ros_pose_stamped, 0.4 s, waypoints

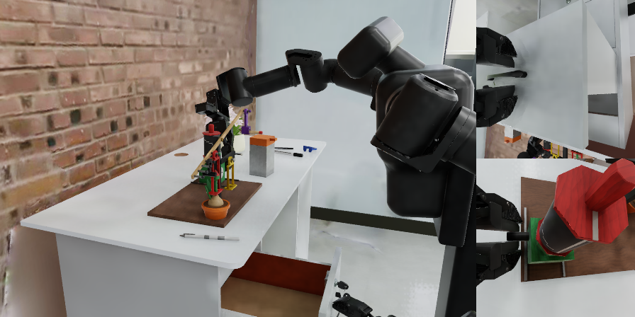R 547 -198 43, -24 43 -87, 96 1 -26, 15. L 109 139 -179, 86 -49 -13, 12 -6 99, 29. Camera 55 958 423, 34 -90 -27, -94 -35 0
right_pose: {position: {x: 0.5467, y: -0.1984, z: 0.0426}, orientation: {x: -0.700, y: -0.666, z: -0.064, w: 0.248}}
right_gripper: {position: 0.0151}
left_pose: {position: {x: 0.1094, y: 0.1395, z: -0.1789}, orientation: {x: 0.649, y: 0.379, z: 0.328, w: 0.572}}
left_gripper: {position: 0.0290}

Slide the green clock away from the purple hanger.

right_pose: {position: {x: 0.5565, y: -0.1981, z: 0.0426}, orientation: {x: -0.701, y: -0.666, z: -0.066, w: 0.247}}
right_gripper: {position: 0.0051}
left_pose: {position: {x: 0.1083, y: 0.1404, z: -0.1808}, orientation: {x: 0.651, y: 0.380, z: 0.327, w: 0.570}}
left_gripper: {position: 0.0300}
